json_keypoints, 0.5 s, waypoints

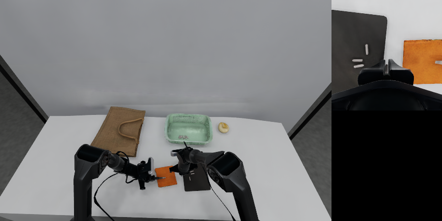R 308 -71 46, 1 2 -100, -19 98 2, 4. L 281 92 37, 8 -61 -79, 99 11 2, 13. Camera -89 -12 989, 67 4 -74, 4 -100 -2
{"right": {"points": [306.3, -73.4, 165.6, 310.3, -82.8, 45.5, 305.7, -59.3, 45.9]}, "left": {"points": [271.1, 165.4, 131.8, 296.8, 94.1, 37.3, 264.5, 90.6, 36.8]}}

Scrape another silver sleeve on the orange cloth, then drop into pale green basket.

{"right": {"points": [311.3, -2.5, 156.7, 305.0, -8.8, 36.6, 318.5, 5.9, 36.8]}, "left": {"points": [271.0, 165.4, 131.7, 290.4, 93.5, 37.1, 270.5, 91.3, 36.8]}}
